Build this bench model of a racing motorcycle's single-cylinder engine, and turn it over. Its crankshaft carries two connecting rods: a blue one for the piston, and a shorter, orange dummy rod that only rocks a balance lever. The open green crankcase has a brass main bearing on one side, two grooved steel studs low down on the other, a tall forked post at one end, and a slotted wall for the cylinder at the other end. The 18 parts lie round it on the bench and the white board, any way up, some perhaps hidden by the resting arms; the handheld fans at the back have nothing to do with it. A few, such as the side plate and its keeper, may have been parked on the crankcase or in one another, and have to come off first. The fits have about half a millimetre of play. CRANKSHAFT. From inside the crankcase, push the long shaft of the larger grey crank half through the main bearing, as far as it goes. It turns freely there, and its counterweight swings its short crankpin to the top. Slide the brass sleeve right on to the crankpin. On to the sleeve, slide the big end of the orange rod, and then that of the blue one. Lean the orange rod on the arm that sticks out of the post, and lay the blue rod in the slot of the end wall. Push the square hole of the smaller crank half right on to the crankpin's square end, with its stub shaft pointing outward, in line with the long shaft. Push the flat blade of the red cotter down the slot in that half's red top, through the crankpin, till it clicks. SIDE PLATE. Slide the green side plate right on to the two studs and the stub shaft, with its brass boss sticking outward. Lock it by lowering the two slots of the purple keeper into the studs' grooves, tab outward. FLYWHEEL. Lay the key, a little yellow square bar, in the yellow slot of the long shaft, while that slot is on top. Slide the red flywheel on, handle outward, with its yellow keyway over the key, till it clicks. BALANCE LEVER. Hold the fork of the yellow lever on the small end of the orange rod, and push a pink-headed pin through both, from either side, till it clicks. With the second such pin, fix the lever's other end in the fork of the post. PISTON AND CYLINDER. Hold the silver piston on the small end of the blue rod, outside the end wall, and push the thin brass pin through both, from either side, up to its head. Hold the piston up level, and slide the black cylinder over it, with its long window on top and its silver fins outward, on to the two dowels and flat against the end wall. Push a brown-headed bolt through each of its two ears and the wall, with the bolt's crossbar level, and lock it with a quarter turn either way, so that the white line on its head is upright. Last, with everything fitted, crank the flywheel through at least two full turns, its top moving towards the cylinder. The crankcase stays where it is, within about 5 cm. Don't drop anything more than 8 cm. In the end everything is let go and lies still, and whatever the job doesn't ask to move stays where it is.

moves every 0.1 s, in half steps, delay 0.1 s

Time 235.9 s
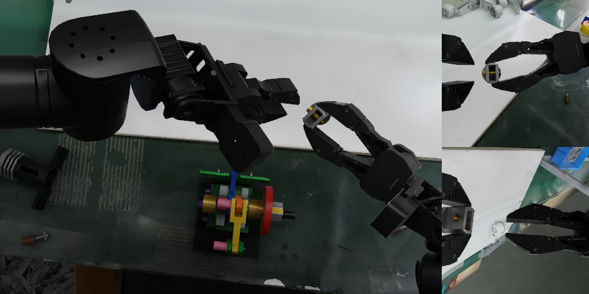C579 R542682295433526569542437565040e596677164 L530671296565574517439565455024e410597266

L506504497
L504502498
hold
hold
hold
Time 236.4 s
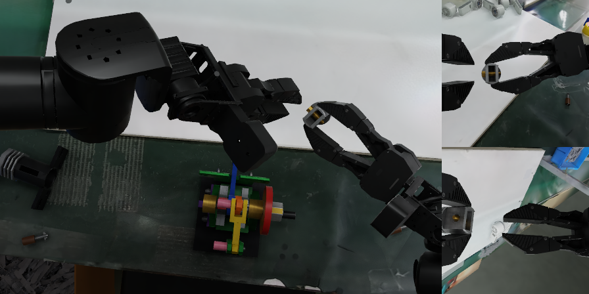C579 R542682295433526569543437565040e594678164 L531671296565574518439564454024e410597267

hold
hold
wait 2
L513518507
L523534510500496500500
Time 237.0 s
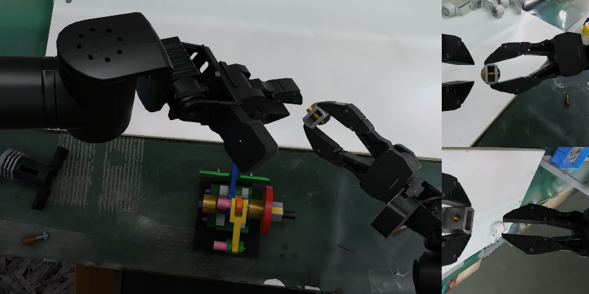C579 R542682295433526569543437565040e593679164 L532672296565574518439565454024e411597267

L523540508
L519532506
L515524506
L513520507
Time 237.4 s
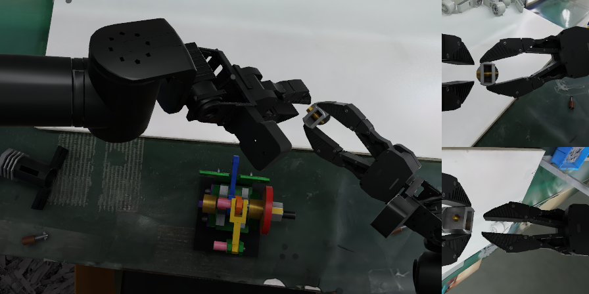C579 R542682295433526569543437565040e593679164 L537678298565574519440565453024e416600270

L511516505
L508512503
L504508502
L504508502
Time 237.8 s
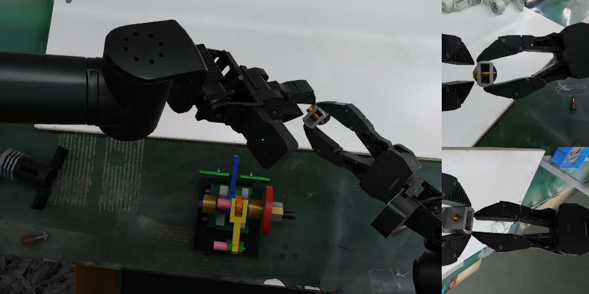C579 R542682295433526569543437565040e593679164 L539681298565574519440564453024e419601272

L506508501
L508510501
L506510501
L504506502
